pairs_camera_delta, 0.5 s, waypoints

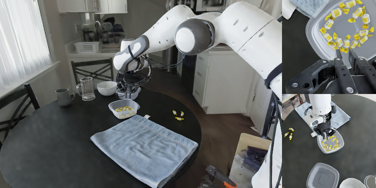R -79 12 1088, -4 85 52, -100 -7 4, 20. Camera 562, -2 -92 -40

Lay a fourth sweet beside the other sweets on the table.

position x=-34 y=+0 z=+6 rotation rx=+0.9 ry=+0.7 rz=-0.2 grip=-1
